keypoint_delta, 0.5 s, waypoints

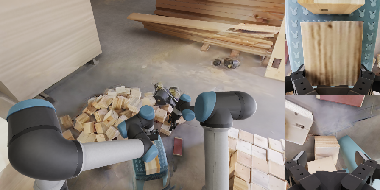R 195 1021 661, -32 93 -18, -2 -20 -98, 85. L 9 862 455, 0 100 0, -98 0 -18, 71. Camera 1226, -2 71 71, 100 2 0

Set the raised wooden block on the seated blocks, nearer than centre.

R500500500500501504500499496 L500503499486498498513500503
